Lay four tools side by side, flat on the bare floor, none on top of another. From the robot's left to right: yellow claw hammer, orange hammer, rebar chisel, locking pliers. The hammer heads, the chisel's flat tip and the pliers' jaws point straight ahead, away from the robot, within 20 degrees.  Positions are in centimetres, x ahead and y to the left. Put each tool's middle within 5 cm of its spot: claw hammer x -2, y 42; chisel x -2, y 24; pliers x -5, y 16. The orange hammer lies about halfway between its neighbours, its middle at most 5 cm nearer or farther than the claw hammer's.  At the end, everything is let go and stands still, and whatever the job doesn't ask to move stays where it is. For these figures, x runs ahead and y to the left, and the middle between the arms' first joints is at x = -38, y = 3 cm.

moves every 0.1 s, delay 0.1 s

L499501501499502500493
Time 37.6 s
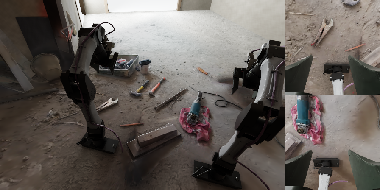C541 R619620385513589544595501470087 L448619434512589545596501473087

L498501502498503501493
L496514506493510502500
L493525512490517504500
L490547516487523505500
L489564516485527507500
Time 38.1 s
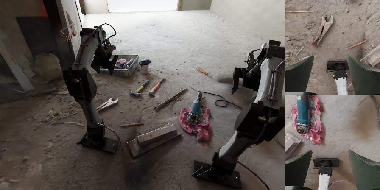C541 R619620385513589544595501470087 L446627437512594533592501462081

L487576516484529508500
L486578516484530509500
L485578515486530510500
L483578515487530512500
L484574511489526512500
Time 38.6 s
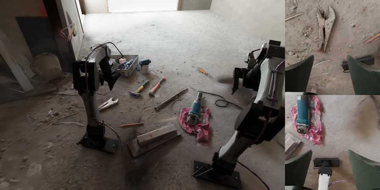C541 R619620385513589544595501470087 L442660444508599507574499433081

L486570509491522511500
L491548504495515508500
L495530501497510505500
L498513501499506503500
L499507502500504501500
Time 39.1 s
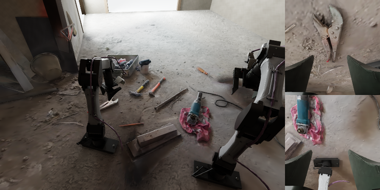C541 R619620385513589544595501470087 L438679446500600499562499422081

L500506501499503501500
L500505500
L500505500
L500505501
L501504500
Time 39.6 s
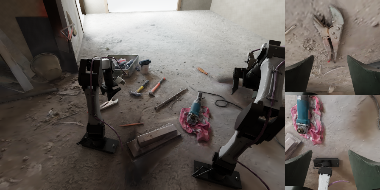C541 R619620385513589544595501470087 L438679446500600499561499421081

L501503500
hold
hold
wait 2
L500505500
L500509500
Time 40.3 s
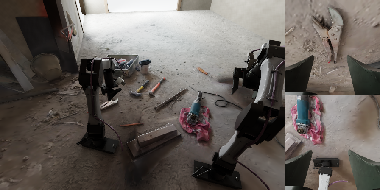C541 R619620385513589544595501470087 L438681446500600499560499420081

L499519499
L499526499
L499530498
L499530497
L499522497
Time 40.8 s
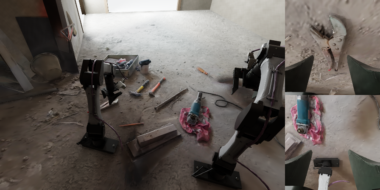C541 R619620385513589544595501470087 L438692446500600499560499420081

L499514498
L499507499
L500504500
hold
hold
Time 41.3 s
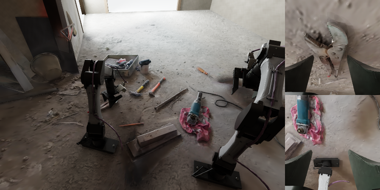C541 R619620385513589544595501470087 L438696446500600499560499420081

hold
hold
L499500500500500500460
L499500500500500500460
L499500500500500500460
L499500501501500500460
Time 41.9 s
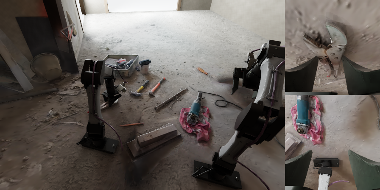C541 R619620385513589544595501470087 L438696445500600498560498420057

L499500501501500500460
L499500501500500500460
L499493501
L499487501
L500475501
L500464503
L500458508504500500490
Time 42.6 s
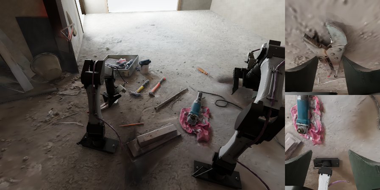C541 R619620385513589544595501470087 L438694442500600492559494420057

L501456517509500500490
L501462517509499500490
L500467514509499500490
L500471513509499500490
L500472512508499500490
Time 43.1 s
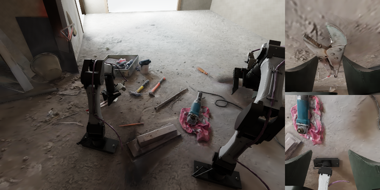C541 R619620385513589544595501470087 L438691443500600492559494420057

L500472512508499500490
L500472512508499500490
L500476512508499500490
L500484508506499500490
L499493502
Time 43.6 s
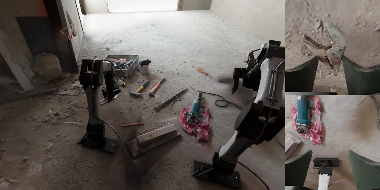C541 R619620385513589544595501470087 L438684447500600500559500419057

hold
hold
hold
hold
hold
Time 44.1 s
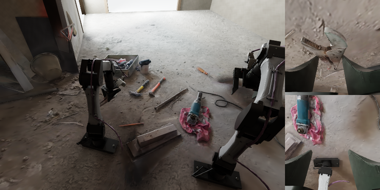C541 R619620385513589544595501470087 L438683446500600500559500420056

hold
L500495500
L500489500
L502481501
L505476503501499500490
L525480504502494500490
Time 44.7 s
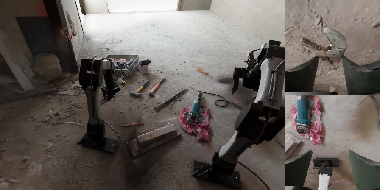C541 R619620385513589544595501470087 L438679445500600497560497420056

L546488504503490500490
L571495501502484499490
L584500497500478499490
L589504496498474499490
L590511495496471499490
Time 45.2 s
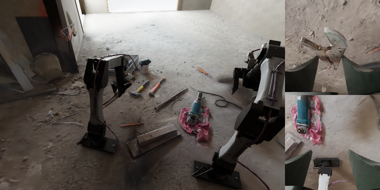C541 R619620385513589544595501470087 L465672447500600503570502429056

L588514494495470500490
L588513494496469500490
L580513495497471500490
L572515495497474500490
L546525496497480500490
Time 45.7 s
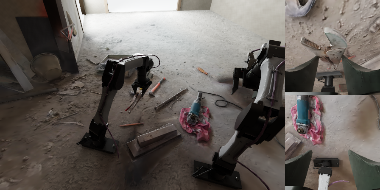C541 R619620385513589544595501470087 L500673445500600502588501452056

L526536498497486501490
L510543497496492501490
L502549497495495502490
L497553491493498503490
L496555489492499503490
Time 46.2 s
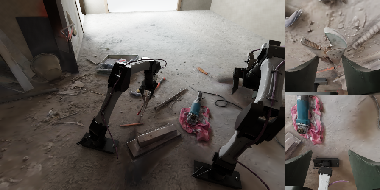C541 R619620385513589544595501470087 L508683446501600505593501463056

L496546489493500503490
L496537489493500503490
L496530489493500503490
L496529490493500503490
L496528490493500503490
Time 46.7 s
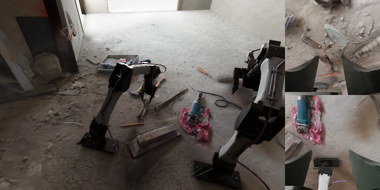C541 R619620385513589544595501470087 L508688446501600504593501463056

L496528490493500502490
L496527490493500502490
L496526490493500502490
L496525490493500502490
L496525490493500502490
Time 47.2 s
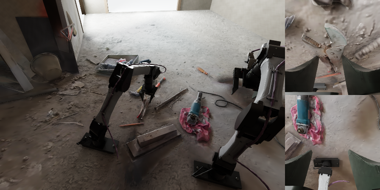C541 R619620385513589544595501470087 L508690446501600504593501463056

L496522490494500502490
L497514492496500502490
L500505497
L501502498
L501502498
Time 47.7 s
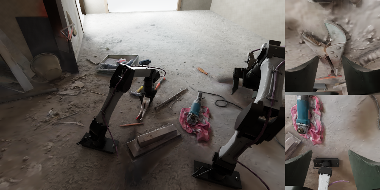C541 R619620385513589544595501470087 L506695444498600500593502463056

L501502498
L501502498
L501502498
L501502498
L501502498
L501502498
L500502499
L500502499
L500501499499500500522
L500500499499500500522
L500492499499500500519
L499485500
L500471502
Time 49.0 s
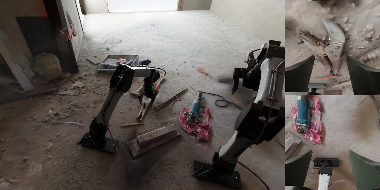C541 R619620385513589544595501470087 L506695442497600497593501463077

L503457507503501499500
L501454527509502496500
L496457543513504494500
L485468564518506492500
L474479578520508492500
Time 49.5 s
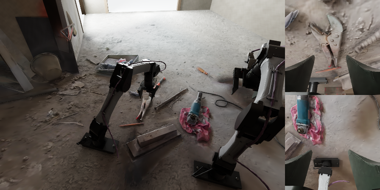C541 R619620385513589544595501470087 L506682450502600503593499462077

L470487583521510493500
L470490583521511494500
L478492564516511496500
L483493548512510498500
L493492528508508499500
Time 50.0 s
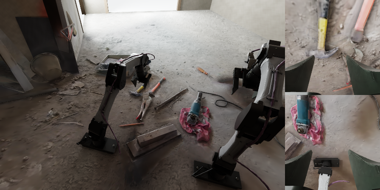C541 R619620385513589544595501470087 L496682479513596524590499456077

L498490517506506499500
L500490511505504500500
L499490511505503500500
L499490510505502500500
L499491510505502500500
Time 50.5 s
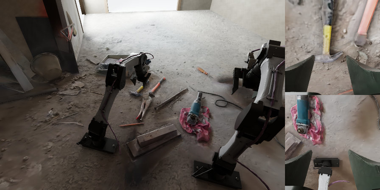C541 R619620385513589544595501470087 L496681481515596525588499453077

L498492508504501500500
L498494506
L497495504
L497497503
L498499501
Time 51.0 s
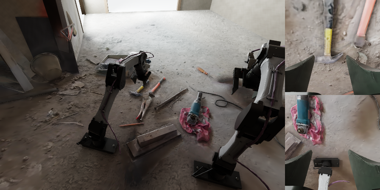C541 R619620385513589544595501470087 L496680483516595528587500451077

hold
hold
hold
L496504499498502501472
L493508497496503502472
L490519495494505504484
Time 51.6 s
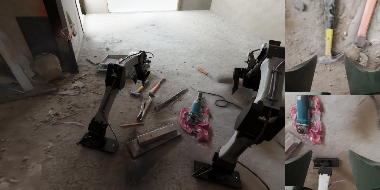C541 R619620385513589544595501470087 L495679483516595528587501450049

L489532492491506505500
L492539492492505504500
L495541492494503502500
L497533492496502501500
L497526489495501501500
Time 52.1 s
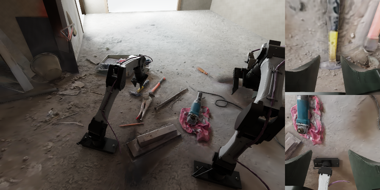C541 R619620385513589544595501470087 L492690483513596524585502447049

L498517491496501501500
L499513492496501501500
L499511492496501501500
L499511492496500501500
L499511492496500501500
L498511492496500501500
L499511492496500501500
L499511492496500501500
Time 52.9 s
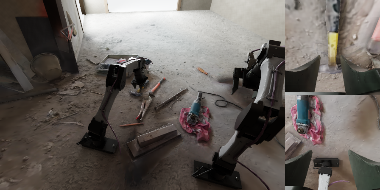C541 R619620385513589544595501470087 L492692483513596523584502446049

L499509493497500500500
L500506495
L501501498
L502498501
L502498501
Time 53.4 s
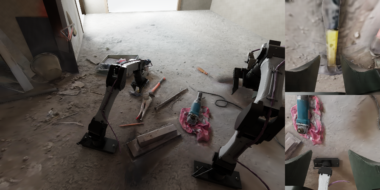C541 R619620385513589544595501470087 L491695481512597520584501446049

L501498501
L501497500
L501497501
L500497501
L500497501
L500497501
L500497501
L500497501500500500460
L500497501500500500460
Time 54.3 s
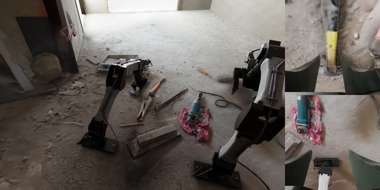C541 R619620385513589544595501470087 L492695481513597520584500446029

L500497501501500500472
L499497502501500501481
L499497501501500501481
L499497501501500501481
L500490501
L500484501
L501471503
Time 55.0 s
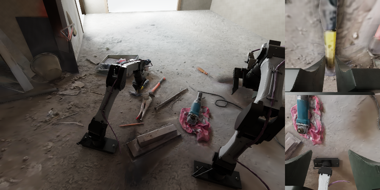C541 R619620385513589544595501470087 L491695479512598517584499446020

L502461507503500499490
L504461510504500498490
L503470509504500499490
L502485506
L501497504
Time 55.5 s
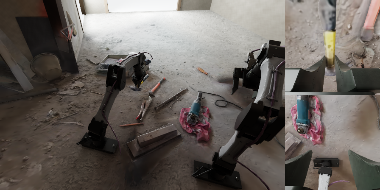C541 R619620385513589544595501470087 L492681481513597520584500446020

L501502502
L501501503
L501498503
L501497503
L501498503
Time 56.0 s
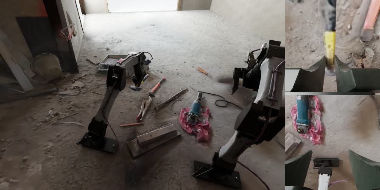C541 R619620385513589544595501470087 L492682481513597520584500446020

L500499502
hold
hold
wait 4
L491500497500509500490
L482500493500517500490
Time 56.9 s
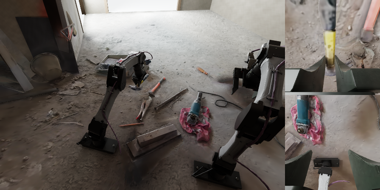C541 R619620385513589544595501470087 L492682482513597520584500445020

L461499485500535500490
L445486481501550498490
L437475483505561495490
L438474486507567493490
L456490488507559493490
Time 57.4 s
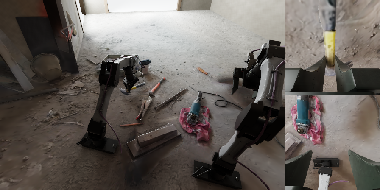C541 R619620385513589544595501470087 L468686474518598505546496411020

L474506489505548494490
L492518491503532494490
L503521495504520494490
L507514497503511495490
L505510494501506496490
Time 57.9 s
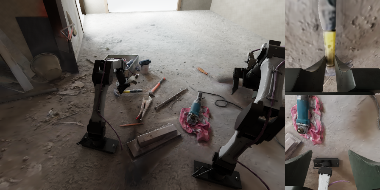C541 R619620385513589544595501470087 L460694473522597500508499400020

L505506494500503496490
L505505494500502497490
L504503493500502497490
L504502494500502497490
L504501493499502497490
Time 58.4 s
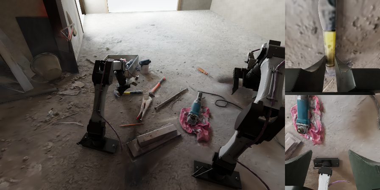C541 R619620385513589544595501470087 L461695473523597501507500400020

L504500493499502497490
L504500493499501497490
L504501493499501497490
L504501494499501497490
L504501494498500497490
L503501495498499498490
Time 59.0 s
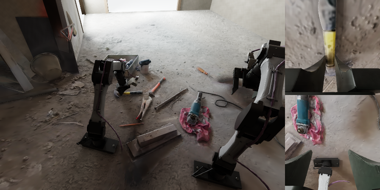C541 R619620385513589544595501470087 L461695473523597502504501400020

L503501496498499498490
L503501496498499498490
L503501497
L503501497
L503501497
L503501497
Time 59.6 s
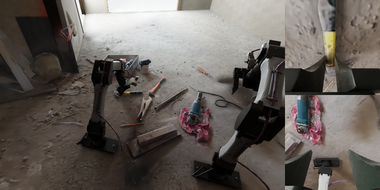C541 R619620385513589544595501470087 L461695473524597502504501400020

L503501497
L502501498
L501501498
L501501498
hold
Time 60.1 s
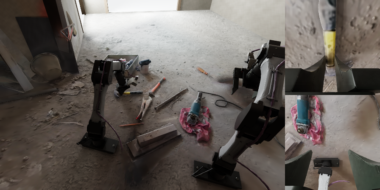C541 R619620385513589544595501470087 L461695473526597501505500400020

hold
hold
L500501499500500500522
L500500499500500500522
L499492500500500501518
L497484507503502502500
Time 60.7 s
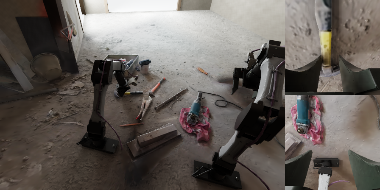C541 R619620385513589544595501470087 L462695470528596498508496400041

L495470509504502503500
L495456511505501504500
L495456517508493505500
L495461520510485506500
L494471519509469508500
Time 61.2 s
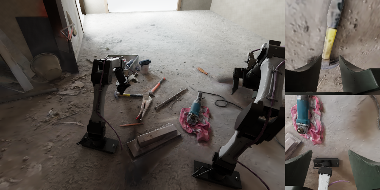C541 R619620385513589544595501470087 L463687468529596496514491401042

L492479517506456510500
L490484516504441513500
L489486514501430514500
L488487514500423514500
L488487517501420514500
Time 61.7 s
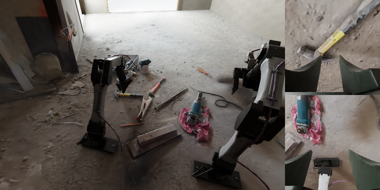C541 R619620385513589544595501470087 L463684468518598506575490435042

L488491517499418513500
L488497515497417512500
L487503516496416510500
L486505516496416509500
L484504518497416508500
